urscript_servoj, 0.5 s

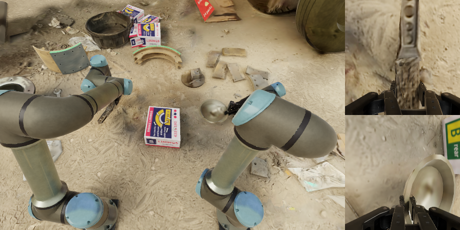R joints 54 -75 113 -114 -59 -27, 526 -352 91, 12 56 -82, 18 80 57, 12. L joints 80 -66 99 -123 -90 12, 612 333 83, 0 0 -100, 36 93 0, 39. Camera -96 1 991, 56 -3 -83, -1 -100 3
servoj([0.9407, -1.3006, 1.9797, -1.9867, -1.0250, -0.4752]) # right
rq_move(221) # right
servoj([1.4004, -1.1515, 1.7306, -2.1508, -1.5778, 0.2089]) # left
rq_move(142) # left

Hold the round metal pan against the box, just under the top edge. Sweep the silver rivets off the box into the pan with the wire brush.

servoj([1.0131, -1.4826, 2.2785, -2.1977, -0.9455, -0.2583]) # right
rq_move(255) # right
servoj([1.4004, -1.1531, 1.7297, -2.1501, -1.5778, 0.2094]) # left
rq_move(255) # left
